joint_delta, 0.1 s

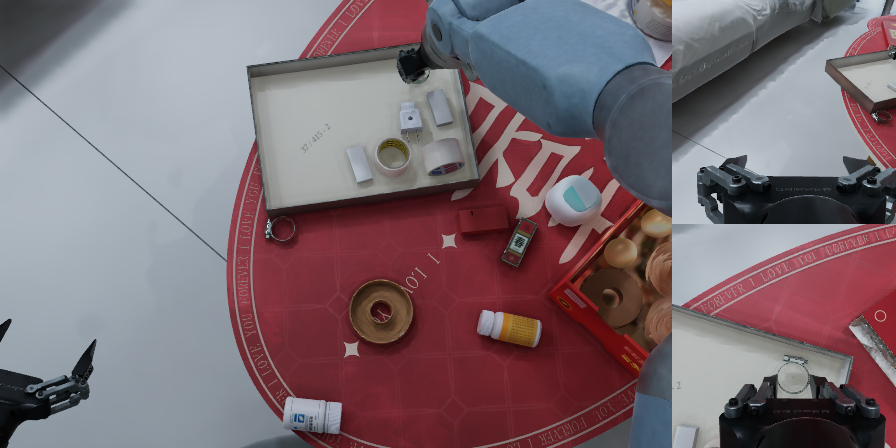R joints -137 -80 60 61 140 -35 3, 657 -121 39, 24 11 -97, 40 -92 0, 35. L joints 108 -79 -72 -135 -16 35 41, 299 330 129, 77 -22 -59, -25 -97 3, 104. Camera 163 4 1101, 25 -1 -97, -2 -100 0

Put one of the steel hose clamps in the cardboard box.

R486496499488497504498465
